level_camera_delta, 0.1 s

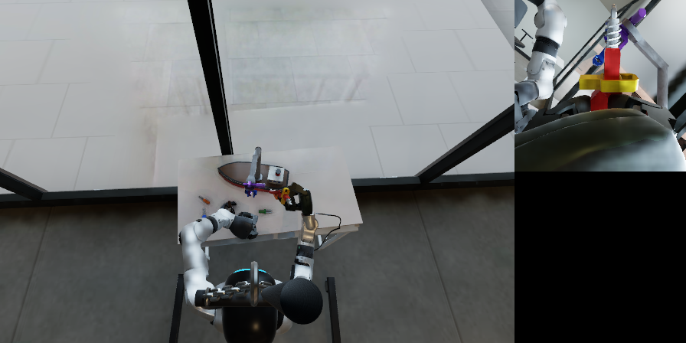R 93 857 310, -97 -25 6, 22 -68 71, 16, tips -28 73 131, -23 91 128, -57 44 58. L -18 1052 257, 29 86 42, 67 14 -73, 32, tips 24 57 122, 24 93 126, 50 34 46. Camera 1100, 1 91 42, 100 -1 0

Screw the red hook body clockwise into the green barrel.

R500500500500500500484t500500500i500500500 L500503504502502500507t500501500i500500500
